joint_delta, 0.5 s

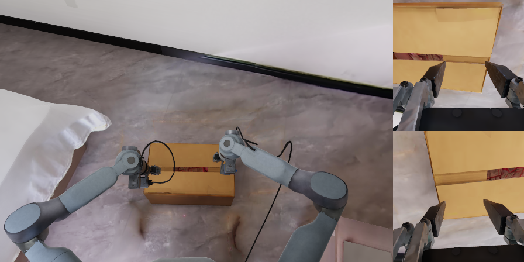R joints 28 53 -77 86 -25 30 -59, 563 -150 337, 21 4 -98, 6 100 6, 60. L joints -18 -38 65 -98 35 -39 56, 515 181 337, 21 -14 -97, 6 99 -13, 60. Camera 79 -37 1525, 48 1 -88, -2 -100 -2

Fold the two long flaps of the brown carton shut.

R502500500501501498500500 L499500500499500501500501
